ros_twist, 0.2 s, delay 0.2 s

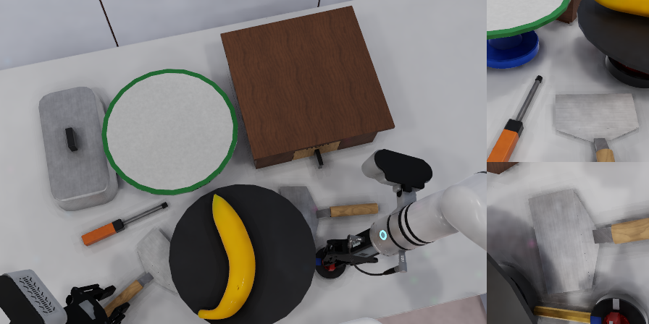R 238 -158 37, 2 43 -90, -28 -87 -41, 14. L 264 197 47, 28 -61 -74, -87 -48 7, 30. Camera 109 27 1024, 32 -8 -94, -25 -97 0

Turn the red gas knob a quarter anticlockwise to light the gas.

right_twist: {linear: {x: 0.000, y: -0.001, z: 0.003}, angular: {x: -0.03, y: -0.29, z: 0.58}}
right_gripper: {position: 0.011}
left_twist: {linear: {x: 0.009, y: -0.019, z: -0.020}, angular: {x: 0.00, y: 0.00, z: 0.00}}
left_gripper: {position: 0.030}
